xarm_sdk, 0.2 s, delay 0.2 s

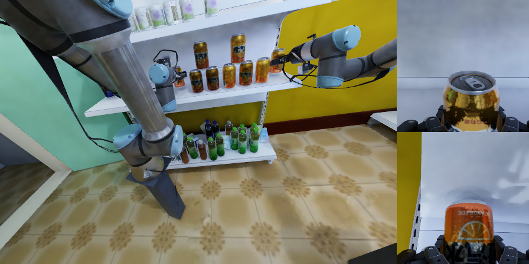R 645 -50 777, 73 59 -35, -63 78 0, 67. L 473 484 789, 91 27 -31, 28 -96 0, 67. Camera -261 41 997, 70 37 -61, 34 -92 -17
right.set_servo_cartesian([644.5, -49.7, 776.8, 179.4, 69.6, -141.6])
right.set_gripper_position(650)
left.set_servo_cartesian([473.0, 484.0, 789.4, -179.9, -71.9, 16.3])
left.set_gripper_position(648)

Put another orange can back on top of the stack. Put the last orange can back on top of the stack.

right.set_servo_cartesian([644.7, -49.8, 781.2, 179.8, 69.9, -141.4])
right.set_gripper_position(260)
left.set_servo_cartesian([474.0, 484.3, 792.0, -179.9, -72.0, 16.4])
left.set_gripper_position(252)
